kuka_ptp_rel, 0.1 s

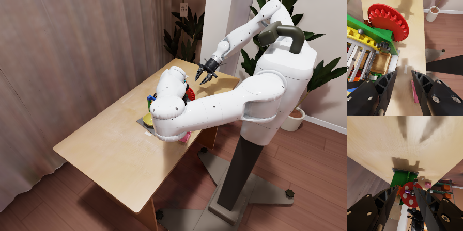R joints 31 -32 -77 -93 -115 27 -31, 419 -210 145, 26 73 -63, -97 19 -18, 36. L joints 6 -40 9 -110 -46 46 -39, 364 54 142, 2 -39 -92, -100 -6 1, 36. Camera -54 745 856, 41 -59 -69, -82 -57 0

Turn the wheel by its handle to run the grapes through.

R: PTP_REL {A1 -3.14, A2 -0.87, A3 1.45, A4 1.26, A5 2.07, A6 1.58, A7 -1.29}
R: GRIP(37.0)
L: PTP_REL {A1 -1.69, A2 -2.23, A3 -0.02, A4 2.33, A5 0.20, A6 0.20, A7 -2.39}
L: GRIP(36.8)
